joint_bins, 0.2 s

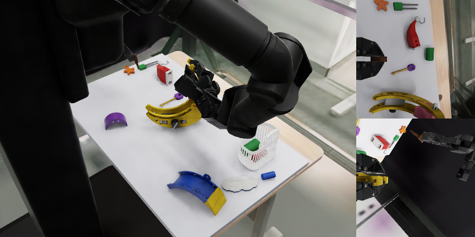R joints -50 -38 116 -77 9 -33 -46, 323 30 220, 38 92 -1, 65 -26 72, 16. L joints 52 41 17 -140 51 51 3, 224 252 177, 45 -32 -83, -27 -94 21, 11. Camera -320 -720 898, 45 58 -68, 79 -61 0

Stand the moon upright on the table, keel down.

131 143 128 166 143 96 110 0 128 128 128 128 128 128 128 0
